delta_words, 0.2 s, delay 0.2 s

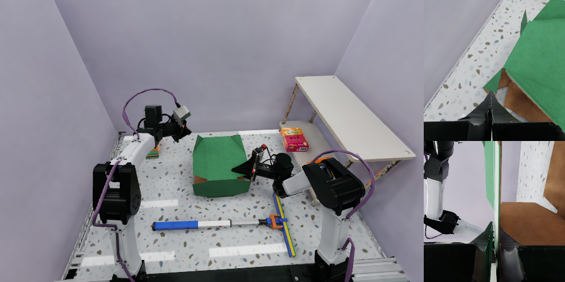R 93 668 463, -95 1 31, 1 100 -1, 3. L -104 605 626, 75 35 56, 56 11 -82, 0. Camera 812, 0 73 69, 100 0 0

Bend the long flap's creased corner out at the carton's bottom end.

R right 0 tipaway 0 close 3 L right 52 down 27 near 36 tipnear 8 cw 2
